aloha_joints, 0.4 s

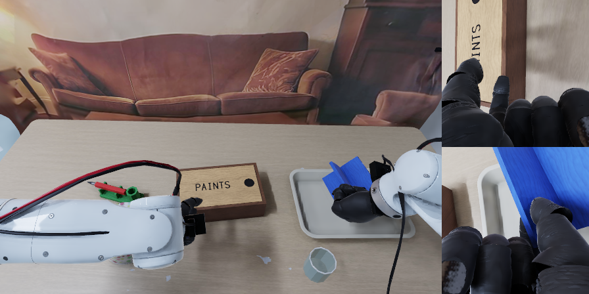R joints -83 -31 74 -105 166 -31 -73, 446 -345 130, 60 -51 -62, 7 -74 67, 6, tips 16 -139 183, 9 -156 184, -6 -136 119, 4 -134 105, 26 -135 103. L joints 23 -52 12 -115 -124 -7 81, 418 48 125, 85 -47 -24, -3 41 -91, 31, tips 14 132 192, 18 174 190, -1 143 106, 14 142 90, 39 133 86. Camera 89 -14 686, 69 0 -73, -1 -100 -1
[0.394, -0.914, 0.204, -2.012, -2.165, -0.130, 1.419, 0.33, 0.014, 0.132, 0.192, 0.018, 0.174, 0.190, -0.001, 0.143, 0.106, 0.014, 0.142, 0.090, 0.039, 0.133, 0.086, -1.441, -0.545, 1.289, -1.841, 2.899, -0.547, -1.279, 0.06, 0.016, -0.139, 0.183, 0.009, -0.156, 0.184, -0.006, -0.136, 0.119, 0.004, -0.134, 0.105, 0.026, -0.135, 0.103]

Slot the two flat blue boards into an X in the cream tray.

[0.333, -0.923, 0.270, -2.014, -2.200, -0.169, 1.391, 0.36, 0.014, 0.132, 0.192, 0.018, 0.174, 0.190, -0.001, 0.143, 0.106, 0.014, 0.142, 0.090, 0.039, 0.133, 0.086, -1.380, -0.643, 1.219, -1.657, 2.836, -0.505, -1.321, 0.00, 0.016, -0.139, 0.183, 0.009, -0.156, 0.185, -0.006, -0.136, 0.119, 0.004, -0.134, 0.105, 0.026, -0.135, 0.103]
